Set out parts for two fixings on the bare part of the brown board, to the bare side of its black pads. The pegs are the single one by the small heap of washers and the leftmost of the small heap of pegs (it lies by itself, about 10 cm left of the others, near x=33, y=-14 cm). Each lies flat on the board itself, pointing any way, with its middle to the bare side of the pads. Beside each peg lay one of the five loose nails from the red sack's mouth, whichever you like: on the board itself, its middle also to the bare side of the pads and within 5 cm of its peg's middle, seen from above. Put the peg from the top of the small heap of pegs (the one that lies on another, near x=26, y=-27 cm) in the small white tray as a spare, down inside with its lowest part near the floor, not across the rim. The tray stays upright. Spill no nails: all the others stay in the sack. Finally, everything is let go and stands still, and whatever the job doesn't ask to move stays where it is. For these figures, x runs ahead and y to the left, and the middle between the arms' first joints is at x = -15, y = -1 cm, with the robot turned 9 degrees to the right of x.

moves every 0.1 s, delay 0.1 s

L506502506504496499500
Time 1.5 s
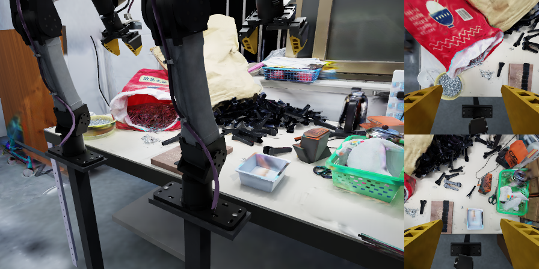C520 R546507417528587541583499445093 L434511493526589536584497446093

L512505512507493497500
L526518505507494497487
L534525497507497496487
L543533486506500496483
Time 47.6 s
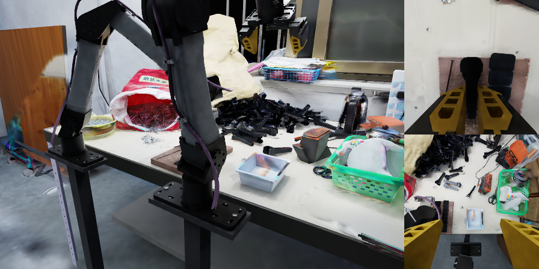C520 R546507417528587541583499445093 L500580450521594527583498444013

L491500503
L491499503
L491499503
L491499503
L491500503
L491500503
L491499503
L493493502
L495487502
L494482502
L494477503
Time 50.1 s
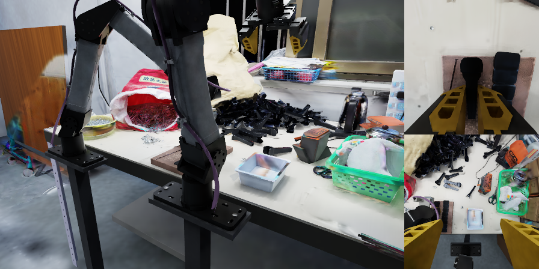C520 R546507417528587541583499445093 L498580450519594527583499444014

L497499502
L497499501
L497499501500500500523
L497499502500500500523
L497499502500500500519
L501496501
L502495501
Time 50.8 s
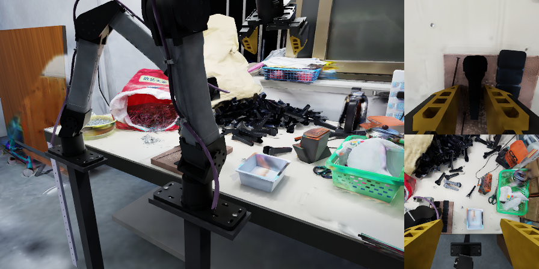C520 R546507417528587541583499445093 L497581450518595527583500444035

L502495501
L504490501
L506485501
L506480501
L507474501
L504464500500501500500
L499455500500502502500
R510499510505513496500 L495447501502510499500
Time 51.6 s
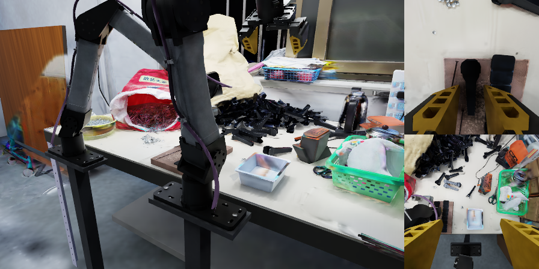C520 R546507417528587541583499445093 L499578451519594527583499444035

R521497519510526492500 L491445502503518496500
R511509535512529493492 L462456504503524498500
R499517545513528494492 L435471505503527501500
R485528554512523495488 L414486503502529504500
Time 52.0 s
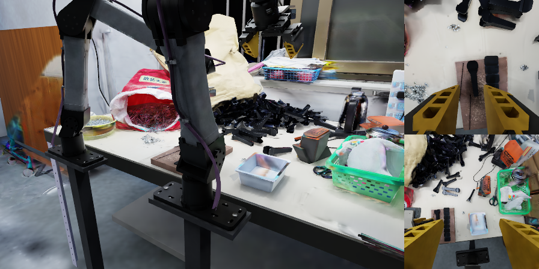C520 R547509423535585539576499435090 L498563452527592527575497434035

R480532558512522496493 L412490500501532504500
R479536559510522497489 L419489497500534500500
R480542561508522498492 L422490495499534498500
R480546559506522497489 L431488501501525495500
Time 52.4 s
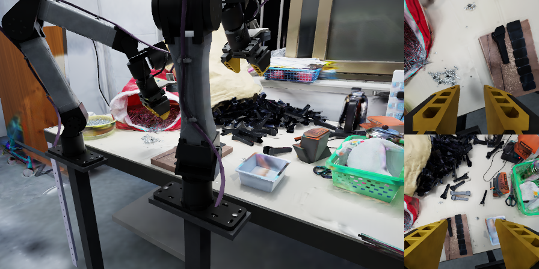C520 R536521440539583539568502427076 L468559456532592522557499418035

R479547556505522497493 L439487507502516493500
R479546553504522496489 L454489511502505494500
R479546551503521496492 L465493512502499496500
R479540555504519495489 L483497502
